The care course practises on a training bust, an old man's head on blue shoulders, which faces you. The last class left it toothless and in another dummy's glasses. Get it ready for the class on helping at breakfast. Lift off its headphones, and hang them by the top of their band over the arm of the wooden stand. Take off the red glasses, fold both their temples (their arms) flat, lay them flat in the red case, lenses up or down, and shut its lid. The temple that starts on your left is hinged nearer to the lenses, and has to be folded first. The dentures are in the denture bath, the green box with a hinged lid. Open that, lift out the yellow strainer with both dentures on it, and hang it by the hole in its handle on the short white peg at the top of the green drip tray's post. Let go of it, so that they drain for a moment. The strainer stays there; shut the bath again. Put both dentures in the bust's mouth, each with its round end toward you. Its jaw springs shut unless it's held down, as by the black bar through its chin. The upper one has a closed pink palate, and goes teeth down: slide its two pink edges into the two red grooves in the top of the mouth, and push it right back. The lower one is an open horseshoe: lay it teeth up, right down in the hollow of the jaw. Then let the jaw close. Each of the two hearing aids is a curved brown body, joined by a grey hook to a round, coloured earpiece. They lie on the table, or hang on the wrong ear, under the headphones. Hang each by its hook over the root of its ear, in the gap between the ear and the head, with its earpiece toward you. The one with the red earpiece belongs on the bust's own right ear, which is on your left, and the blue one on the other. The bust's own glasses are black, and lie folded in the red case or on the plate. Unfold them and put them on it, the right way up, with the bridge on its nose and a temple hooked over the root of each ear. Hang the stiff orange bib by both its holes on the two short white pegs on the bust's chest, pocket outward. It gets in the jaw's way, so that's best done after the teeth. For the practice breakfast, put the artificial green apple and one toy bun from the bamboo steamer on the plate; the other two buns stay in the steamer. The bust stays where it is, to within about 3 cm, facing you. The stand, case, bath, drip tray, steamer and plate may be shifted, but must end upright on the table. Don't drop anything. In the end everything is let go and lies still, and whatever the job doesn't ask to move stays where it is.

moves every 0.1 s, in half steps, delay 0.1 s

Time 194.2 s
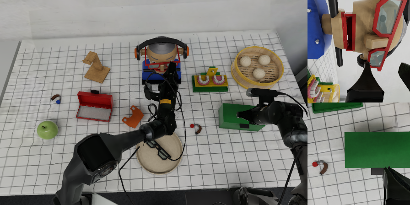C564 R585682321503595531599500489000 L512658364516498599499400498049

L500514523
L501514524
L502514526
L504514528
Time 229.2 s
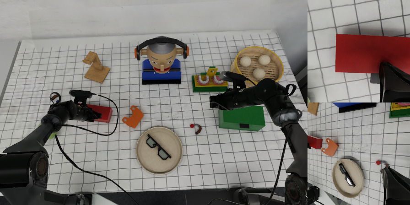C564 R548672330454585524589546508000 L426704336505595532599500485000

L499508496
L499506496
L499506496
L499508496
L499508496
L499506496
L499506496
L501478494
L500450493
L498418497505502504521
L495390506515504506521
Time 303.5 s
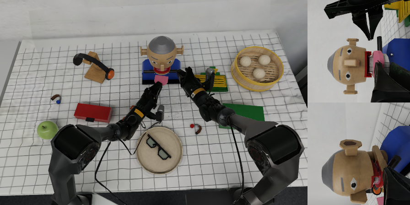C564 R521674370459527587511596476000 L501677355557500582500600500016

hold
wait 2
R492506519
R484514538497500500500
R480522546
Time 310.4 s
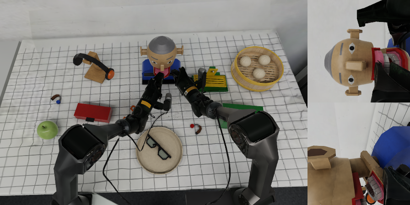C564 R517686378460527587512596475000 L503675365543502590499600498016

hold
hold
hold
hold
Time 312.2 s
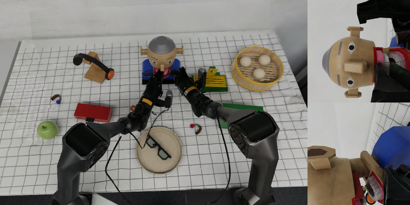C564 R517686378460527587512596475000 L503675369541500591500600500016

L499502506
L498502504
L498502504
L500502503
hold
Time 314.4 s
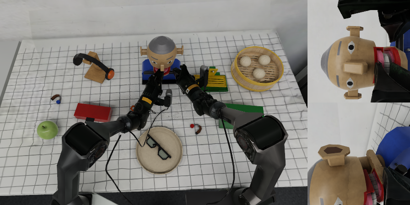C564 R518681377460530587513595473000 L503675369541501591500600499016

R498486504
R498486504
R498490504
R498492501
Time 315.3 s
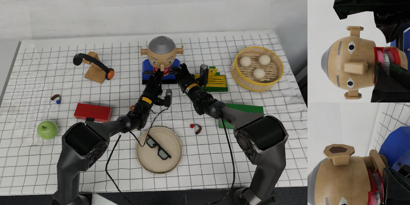C564 R517680377460528587512596474000 L503675369541501591500600499016

L500502500500500500513
L500500500500500500509
hold
hold
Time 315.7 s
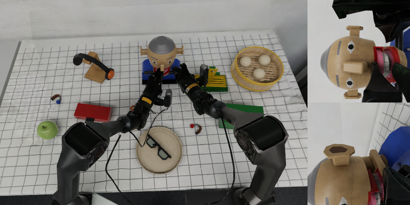C564 R517680377460528587512596475000 L503675369541501591500600499028

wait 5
R510496480 L500500487
R518490458 L502500473
R537480444498500497500 L496498458502498499491
R552476440497502492500 L494494446502494499491
R548480451497504492500 L496492452503494500484
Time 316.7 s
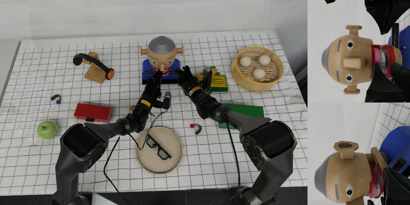C564 R519677373460527588512596475000 L502675367541502591500600498024

R558484468495506486500 L509492478504492502486
R571484481493508480500 L520496500504492502490
R580482486491510479500 L526498511503490500495
R561492488492508483500 L523502510501492502500
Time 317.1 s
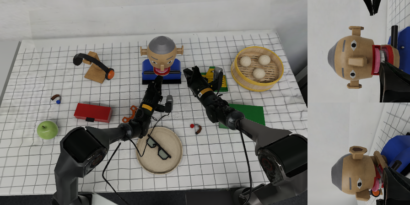C564 R529669367465528589516596476000 L503674363536500593501600499000

R551496488492506486500 L515504503
R546500487492506486500 L510506500
R544502489492506486500 L510508497
R539502488493504488500 L510510497
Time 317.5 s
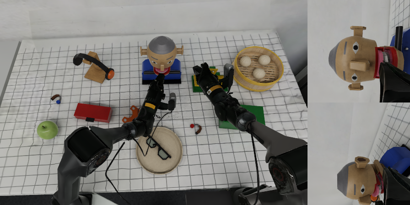C564 R537664367470531590521594475000 L504673364533499594501600500000

R533506490493504490500 L510510497
R530508492492504493500 L509508495
R527508492494504492500 L506504498
R524508492494504492500
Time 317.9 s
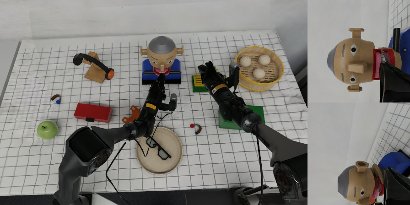C564 R541662366473532591524593474000 L505674364533500594500600500000

R524506492494502492500
R525506493492504493500
R519508495492502496500
R512510496495502496500
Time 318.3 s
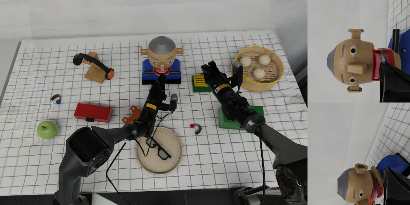C564 R544661365475534591527592473000 L505674364534500594500600500000

R508508497
R508506497
R505506496
R505506496
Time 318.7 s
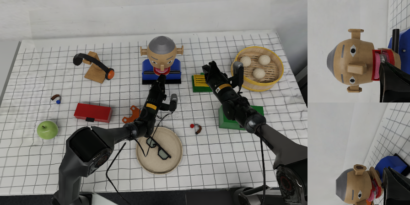C564 R545662365476535591528592472000 L505674364534500594500600500000

R505508496
R505508496
R503506498
R503506498
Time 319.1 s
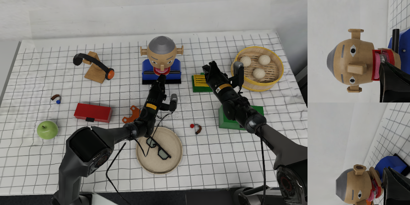C564 R545662365476535591528592472000 L505674364534500594500600500000

R502506499
R502504499
hold
hold
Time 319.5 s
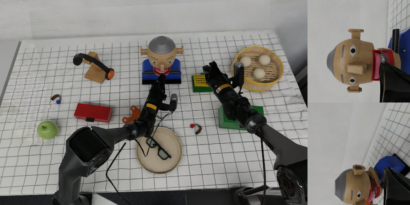C564 R545662365476536590528592471000 L505674364534500594500600500000

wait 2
L501500512
L503500523
L501502522
L499502521
L496502521
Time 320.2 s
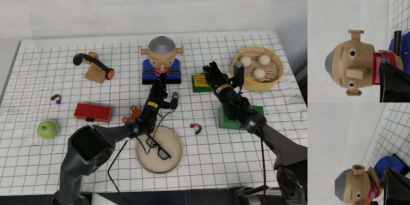C564 R545662365476536590528592471000 L506674366534500594501600499000

L495500516
L497500515
L496498518
L496498518
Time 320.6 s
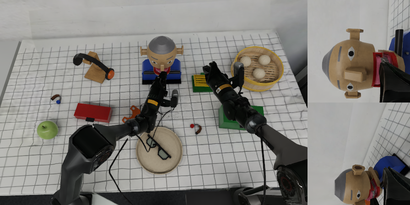C564 R545662365476536590528592471000 L506675368534501594500600499000

L495496519
L494496522
L493494520
L494494515
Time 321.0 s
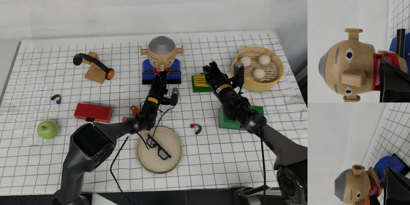C564 R545662365476536590528592471000 L507675371534502594500600498000

L493494508
L493492508
L494492505
L494492505
L495492504
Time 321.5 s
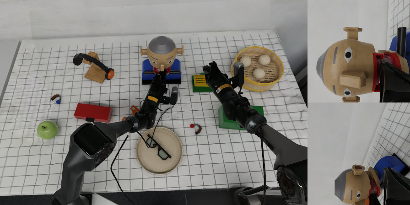C564 R545662365476536590528592471000 L506676372534502594500600498000

L497492502
L497494502
L497494502
L497494502
L497494502
L497494502
L497494502
L498496501
L498496501
L498496501
L498496501
L498496501
L498496501
L498496501
L498496501
L498496501
L498496501
R498516481485496494528 L496498472
R496534462473490488528 L497500444
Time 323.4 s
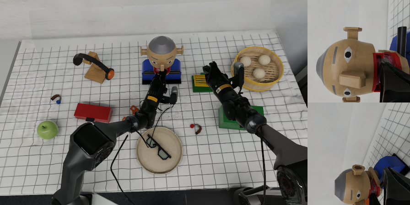C564 R545662365476536590528592471000 L506676372534502594499600498000

R495546448465490481518 L476490435496498495500
R495550444463492478500 L461486436490500490500
R495544448466490478500 L449490463479500489500
R493538455468490482500 L443490491475498487500
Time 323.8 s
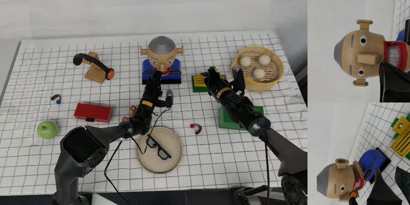C564 R546668358477552582536583457028 L501670366531497595503600502000

R492528463473488485500 L443494508470498488500
R490526460471486489500 L467514503475500494500
R489528456470484488500 L492532493480504500500
R487534450465484484500 L512542486484506505500
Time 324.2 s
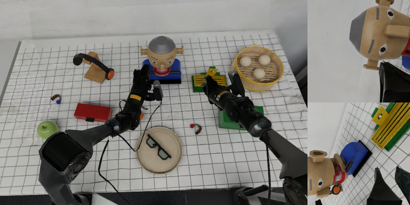C564 R546676350478569569546570445028 L489662368527500596514599496000

R487538444463484481500 L515542483485506507500
R488542441460484480500 L515540483485506507500
R492548440459484479500 L515540483486506505500
R492552440457486477500 L515532486489506506500
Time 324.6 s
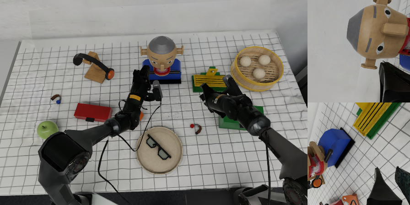C564 R544682339480585549557551436028 L489664367527504596514599492000

R492554440457484477500 L513520490492504503500
R494554439457484477500 L508510494
R494554439457486477500 L503504498
R495550441457486477500
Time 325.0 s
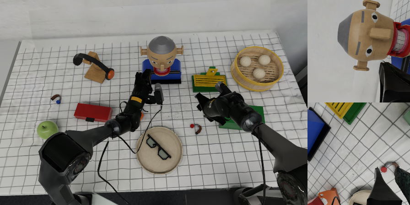C564 R543690329488596527567528431028 L491667366529508595512599488000

R495544448463486481500
R497536457469488483500
R496534472479492489500
R498532484487494493500
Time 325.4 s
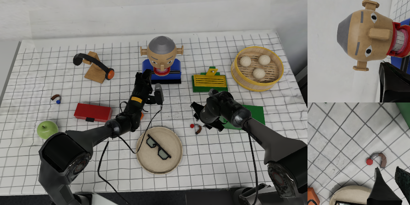C564 R543696321495600508573509432028 L491667366529508595511599488000

R497528492492494493500
R498526494494496495500
R500528493494496495500
R500528493494496495500
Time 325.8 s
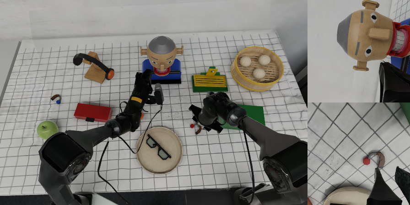C564 R543699320497600504574504433028 L491667366529508595511599488000

R500528493495496496500
R498528494495496496500
R498522497
R498516497
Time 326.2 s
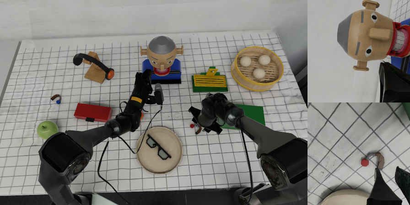C564 R543702319499600501574502433028 L491667366529508595511599488000

R499512498
R499510498
R499512498
R499512498
R499508498
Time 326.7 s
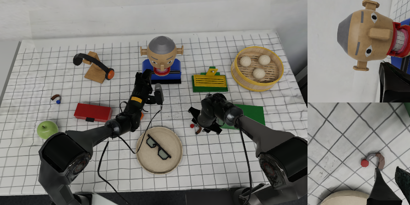C564 R543703319499600500574501433028 L491667366529508595511599488000

R499506498
hold
hold
hold
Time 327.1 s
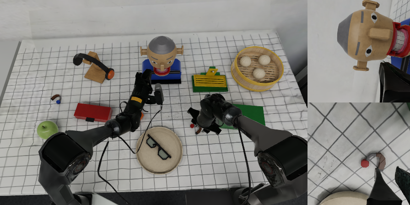C564 R542704319500600500575500434028 L491667366529508595511599488000

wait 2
R502516499
R502528499
R503532500
R501530502
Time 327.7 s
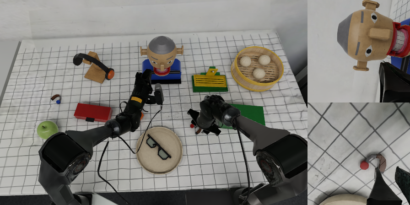C564 R543706318500600500575500434028 L491667366529508595511599488000

R501524502
R500520503
R500514503
R498514501
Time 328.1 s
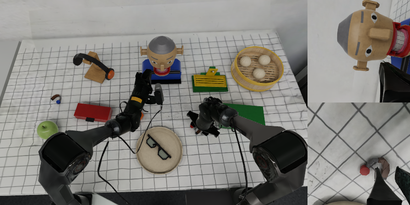C564 R543711318500600500575500434028 L491667366529508595511599488000

R500516500
R500516500
R501510502
R501504502
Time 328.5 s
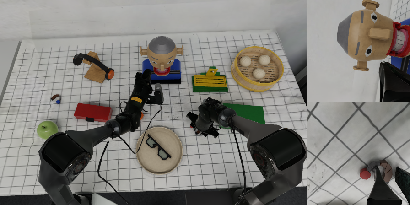C564 R543713318500600500575500434028 L491667366529508595511599488000

hold
hold
hold
R500500500500502500495
R500500500500502500495
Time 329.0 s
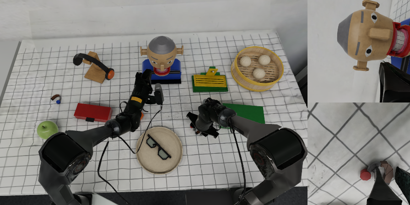C564 R543714318500600500575500434027 L491667366529508595511599488000

R500500500500502500492
R500500500500502500492
R500500500500502500492
R500500500500500500493
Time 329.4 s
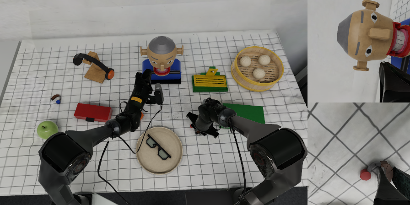C564 R543714318500600500575500434018 L491667366529508595511599488000

R500500500500500500494
R500500500500500500495
R500500500500500500495
R500500500500500500495
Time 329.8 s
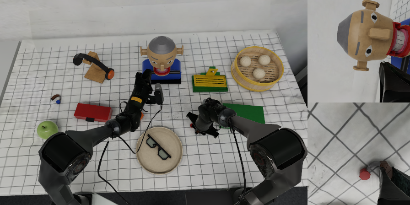C564 R543714318500600500575500434012 L491667366529508595511599488000

R500500500500500500506
hold
hold
hold
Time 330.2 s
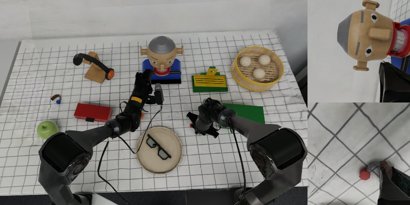C564 R543714318500600500575500434012 L491667366529508595511599488000

R500472500 L491486492488496494528
R500444500 L482470486475494487528
R496434518511496501500 L487464483467496480518
R494432538520490503500 L499462483465498477500
R488456560529482505500 L523468487468506472500
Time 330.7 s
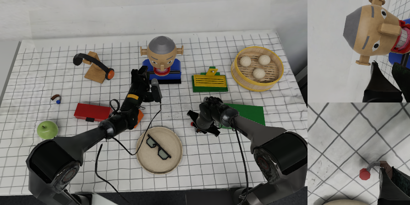C564 R543708319500600502576501435012 L488662364527518594519595476027

R485474572538476506500 L540474490472514471500
R479482581543470507500 L555480490473520468500
R477482585546468507500 L560482489473522468500
R477482578542468506500 L559482488471522469500
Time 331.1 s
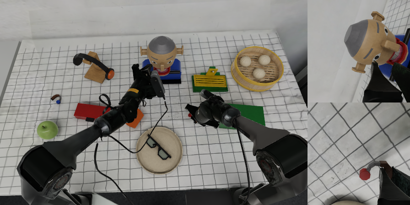C564 R540705330495598520583515446012 L495658361537529588533585459027

R476482574541470504500 L556482485470520470500
R476482571541470504500 L549486482465518474500
R474480568541470504500 L543490480462516476500
R473476564542468503500 L533494477459512479500
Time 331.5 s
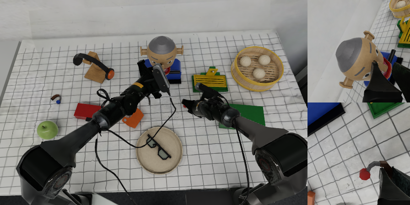C564 R536703341487591540590527466012 L504655359551536578540570441027

R471472560542468503500 L526498475455508481500
R467468556542468503500 L515502476453504488500
R465466552541470501500 L505504476452500494500
R463462546542470503500 L493508478452494497500
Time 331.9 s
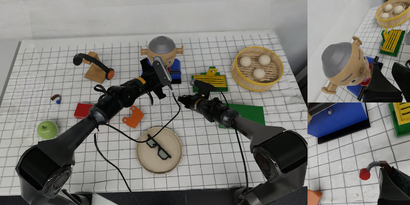C564 R531700350477580555593535489012 L508653354559548565543549425027

R463458541542470503500 L483514478452490499500
R462456536542470503500 L471516482454484503500
R462452532542470503500 L465516484455480507500
R461450528542470506500 L457516487459476509500
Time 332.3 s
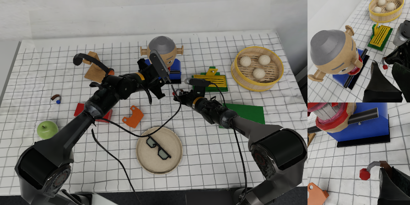C564 R525696355467568565593537509012 L506652351557560555548531418027

R459448522544470504500 L450514488460472510500
R459446516544470504500 L444514490463470511500
R459444512544470504500 L443512491465468510500
R459442506543472507500 L453518488465470507500
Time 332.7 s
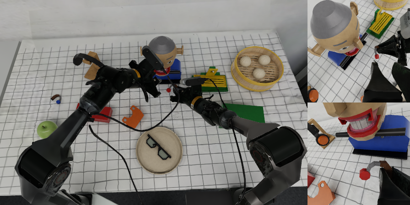C564 R517689358451550572587534535012 L497652348546575547560513421027

R459440499543472507500 L465522487464472502500
R464442492542474508500 L484530482464478495500
R468446492539476508500 L497532482466484491500
R477454493532482506500 L506528485471490489500
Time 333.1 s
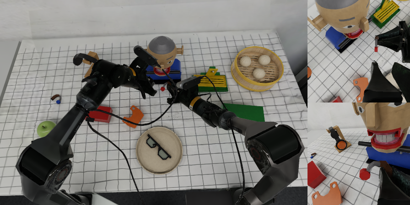C564 R510681357438533572579528555012 L492655345539584538571499429027

R482460493526486505500 L512528493481494492500
R488466494521490504500 L513528500488496494500
R492472496518492504500 L512526503492498496500
R495476496517492502500 L512528506493498498500
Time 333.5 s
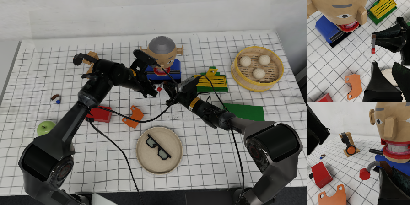C564 R506677355431522569573523565012 L493657343542585531573490432027

R495476496515494503500 L510528507494498499500
R495476496515494503500 L512528509
R495476496515494503500 L512528509496498498500
R496480498512496503500 L509524508
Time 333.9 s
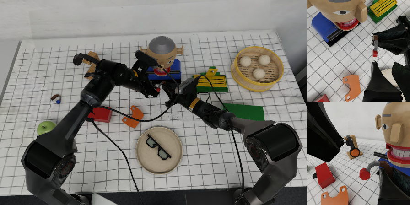C564 R505674354428517568570520569012 L494660343542586529573488433027

R501484502510498503500 L508518507
R502488503507500502500 L506514505
R504488505 L505512506
R504490505 L504512505
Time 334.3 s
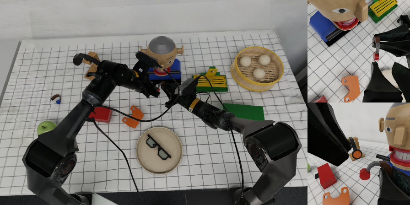C564 R504673354427515567568519571012 L495661343542586529573487433027

R504490505 L504510505
R504490505 L504510505
R502492503 L502506503
R502496503
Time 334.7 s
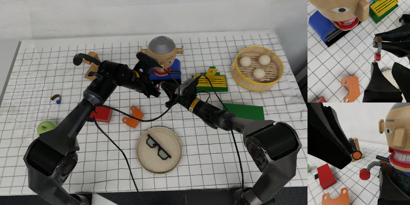C564 R504673354427513567568518571012 L495663344542586529573486433027

R501496502
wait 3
L505512504500500497500
L509522508
L511528511499500496500
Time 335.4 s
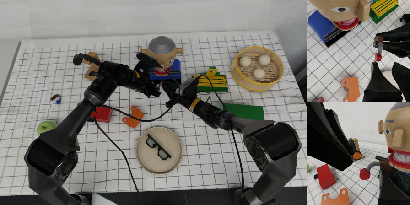C564 R505673354427513567568518571012 L496664344543586529573486434027

L508520507
L506516505
L506514505
L508514507
